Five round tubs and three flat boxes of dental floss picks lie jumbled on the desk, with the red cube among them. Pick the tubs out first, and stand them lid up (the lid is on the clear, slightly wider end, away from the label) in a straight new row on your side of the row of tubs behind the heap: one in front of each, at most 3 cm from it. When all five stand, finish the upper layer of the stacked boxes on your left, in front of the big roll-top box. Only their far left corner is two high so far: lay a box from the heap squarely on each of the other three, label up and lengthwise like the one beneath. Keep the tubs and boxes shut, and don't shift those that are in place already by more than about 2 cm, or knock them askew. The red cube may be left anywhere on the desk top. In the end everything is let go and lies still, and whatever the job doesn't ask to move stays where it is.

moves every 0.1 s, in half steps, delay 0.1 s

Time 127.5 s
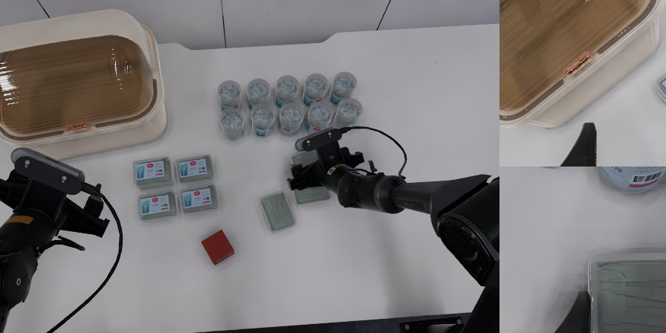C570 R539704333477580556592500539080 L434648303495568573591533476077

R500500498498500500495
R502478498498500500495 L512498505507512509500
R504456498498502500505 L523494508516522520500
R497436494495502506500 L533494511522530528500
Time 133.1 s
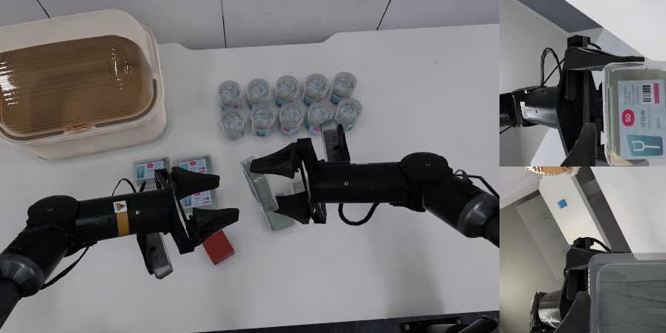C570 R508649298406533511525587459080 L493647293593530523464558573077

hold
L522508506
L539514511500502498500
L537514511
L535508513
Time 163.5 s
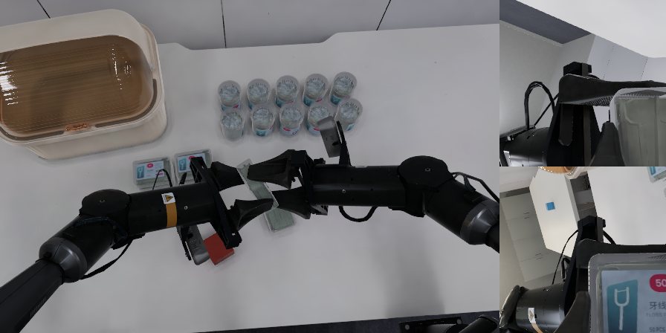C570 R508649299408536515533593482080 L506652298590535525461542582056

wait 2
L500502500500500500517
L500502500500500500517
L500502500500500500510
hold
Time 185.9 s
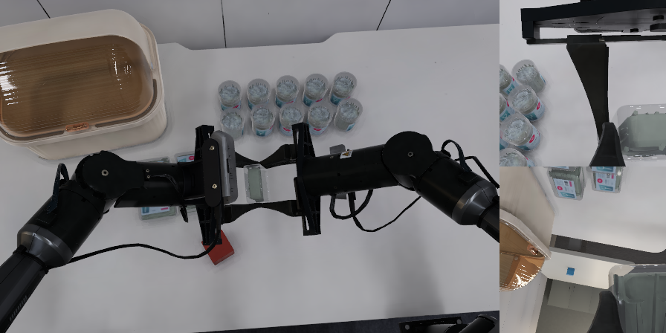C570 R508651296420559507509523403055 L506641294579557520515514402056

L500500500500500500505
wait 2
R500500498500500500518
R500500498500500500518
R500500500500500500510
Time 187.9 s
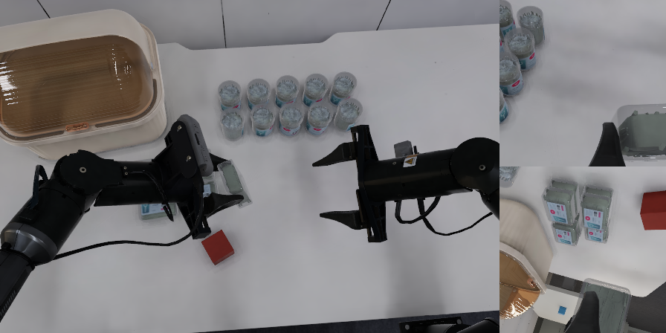C570 R534649293434574513514530406072 L498645298576561522539483410056

R584544485507500464500 L480512500471480491500
R588546486507500463500 L480514500471480491500
R581542487507502464500 L482516500470482493500
R583542487507502464500 L482516500470480493500
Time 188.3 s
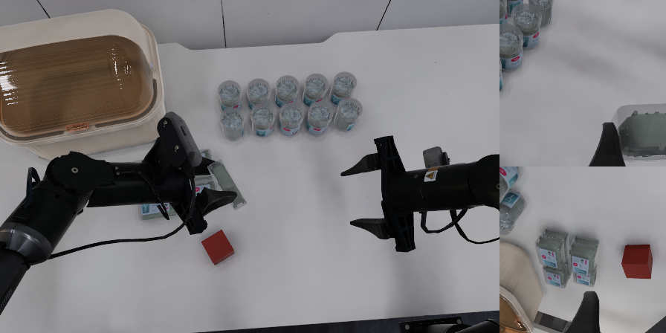C570 R547654291449584518520532407072 L495647299576561522549470418056

R587540488507502463500 L482516500468480493500
R583538489507502466500 L482516500472482494500
R585538487507502464500 L482518500470480493500
R590538486507502463500 L480518500471480491500
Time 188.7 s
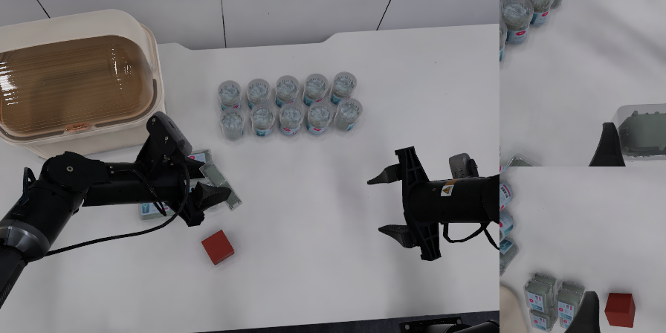C570 R561658289466591523525533409072 L491649300574563522558456431056

R583534487507500464500 L482516500471480491500
R585534487507500464500 L480516500471480491500
R589532488509500463500 L480518500469480491500
R581530491509500465500 L482516498472482494500
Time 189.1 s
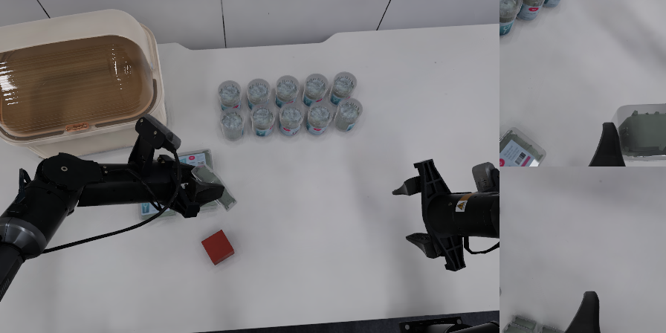C570 R574663286483595526531531410072 L488652302574564522564444447056

R554520499508500477500 L480518500468480493500
R530510503505500488500 L476520500465476491500
R514506505503502494500 L472524500461472490500
R510506505 L470526499459472490500
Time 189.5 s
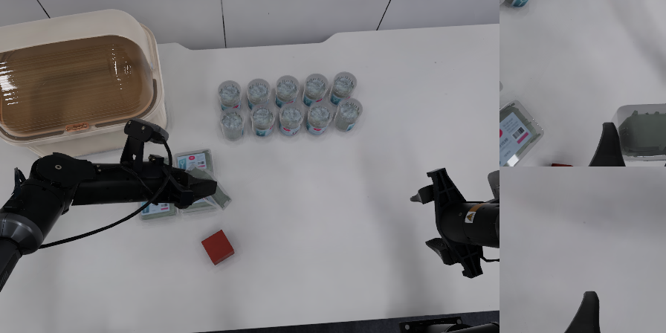C570 R579664285491595529533530411072 L485655303573565521568436464056

R508506505 L472526500459472490500
R508506505 L472526498459472490500
R506506503 L472528496459472490500
R504504502 L472526496459472490500
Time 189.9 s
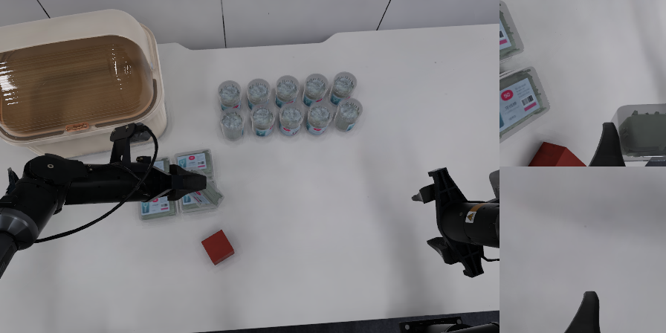C570 R580664286492595529534530411072 L480659305572566520568427492056

L470526495459472490500
L470526495459472492500
L470528495459472492500
L472528494459472490500
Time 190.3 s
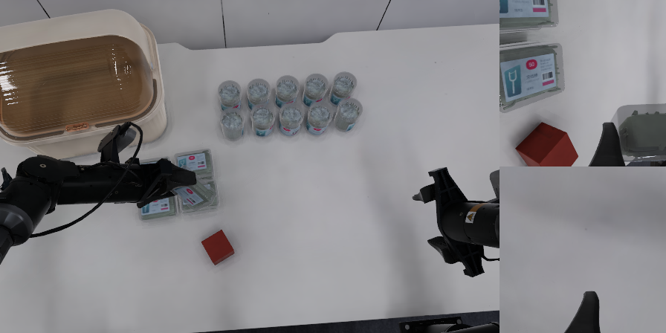C570 R580664286493595530534531411072 L474664307572567519564426520056

L472528494461472490500
L472528494461472490500
L472526494459472490500
L473526492459472490500
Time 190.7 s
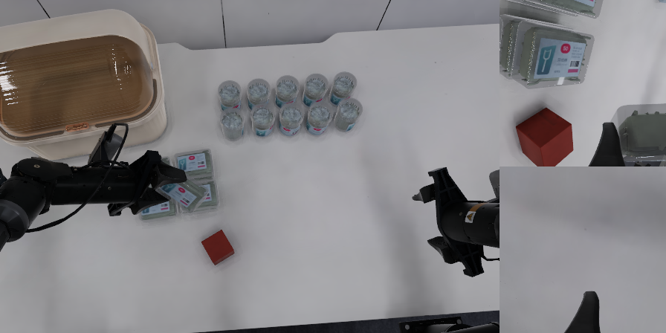C570 R580665286493595530534530411072 L469669308571568518553431550056

L471526491459472490500
L473526492461472490500
L473526492461472490500
L473526492461472490500
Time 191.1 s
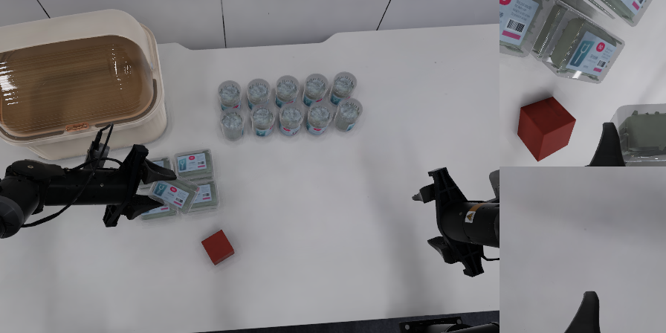C570 R580665286493595530534530411072 L463674308571568516539442572056

L473524492461472490500
L473524492461472489500
L474522494461472489500
L474520496461472489500
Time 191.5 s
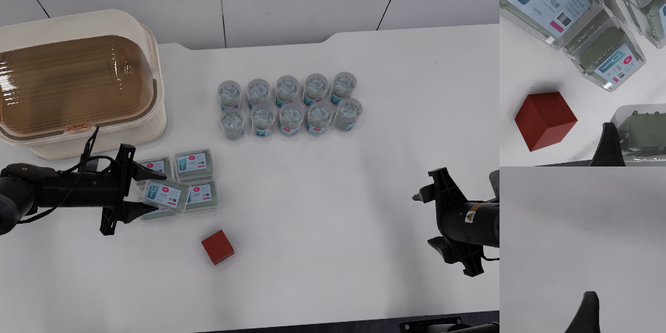C570 R580665286493595530534530411072 L458680308572568514522458588056

L474518496461472490500
L472518498461470490500
L472520496461470490500
L472520496463472491500
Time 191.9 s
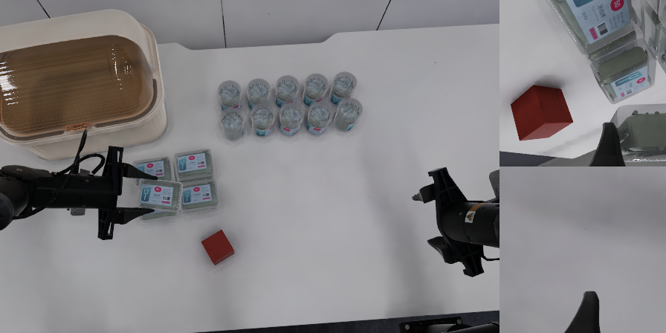C570 R580665286493595530534530411072 L454684308572568513505476597056

L474522496463472489500
L474526496463472489500
L480530496471478491500
L486530495480486494500
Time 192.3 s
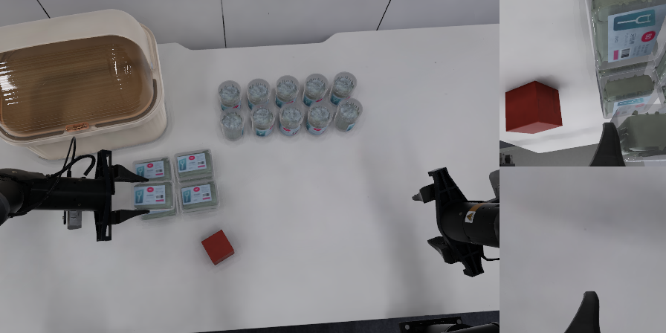C570 R580665286493595530534530411072 L450689307573567512487496599056

L490526495488492495500
L490524499492494497500
L492520501494494497500
L494518501494494497500
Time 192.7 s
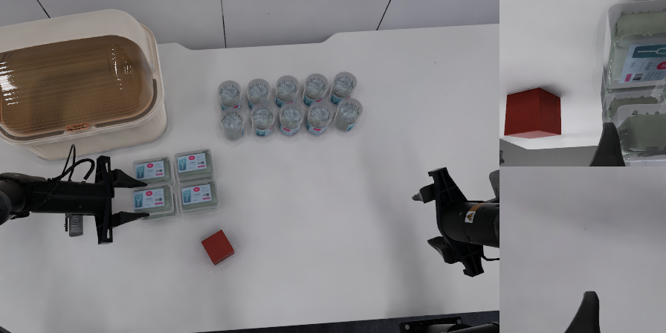C570 R580665286493595530534530411072 L448694306574567510483504598056

L494516501494494497500
L492516501494496497500
L494512501496496498500
L494506501
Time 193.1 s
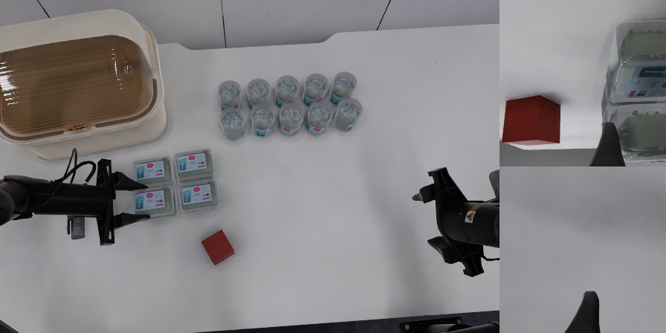C570 R580665286493595530534530411072 L448697306574567509480508598056

L494502503
L496500502
hold
L496498502
L496498502
hold
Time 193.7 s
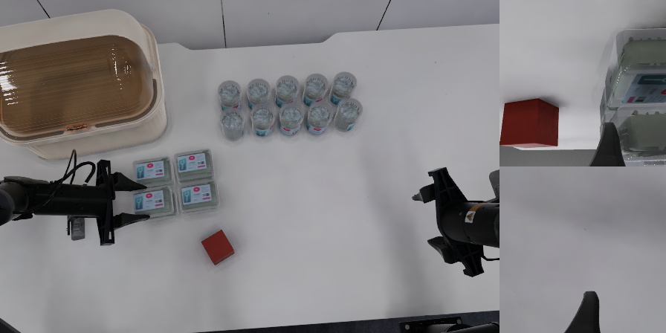C570 R580665286493595530534530411072 L447698306574567510479508597056

hold
hold
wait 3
L502506500
L502514500
